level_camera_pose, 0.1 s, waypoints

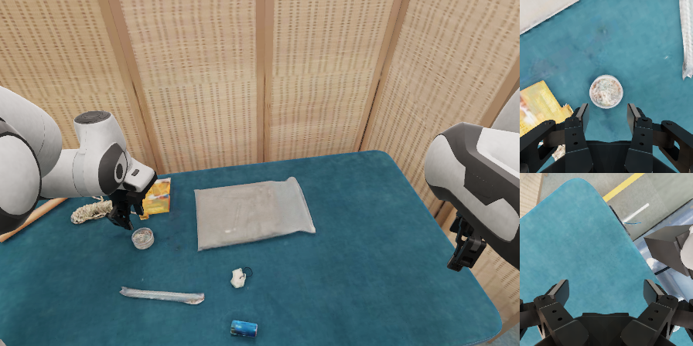R 371 533 352, 1 100 -3, -43 -2 -90, 85. L -337 718 564, 0 100 0, -29 0 -96, 45. Camera 832, 1 70 72, 100 -1 0
R593633338501600497457498410085 L416680391500600500471500404045

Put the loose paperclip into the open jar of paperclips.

R593633338501600496458497410085 L416678391499600500472500404045
